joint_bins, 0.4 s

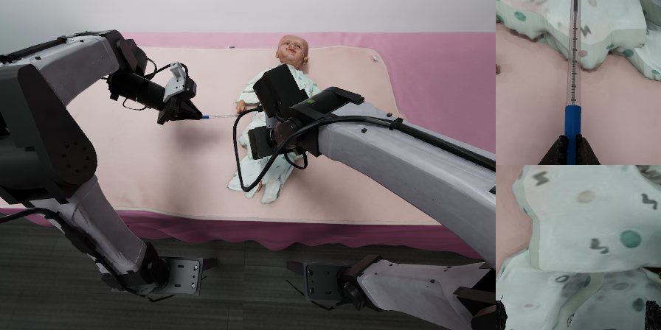R joints 34 91 66 -41 3 17, 313 -33 119, 36 17 -92, 28 -96 -7, 73. L joints 8 118 95 -71 48 95, 391 161 132, 5 -74 -67, -100 -8 1, 7. Camera 56 6 561, 41 3 -91, 4 -100 -1

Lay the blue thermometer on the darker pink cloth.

109 154 161 129 70 23 181 128 128 128 128 128 128 0
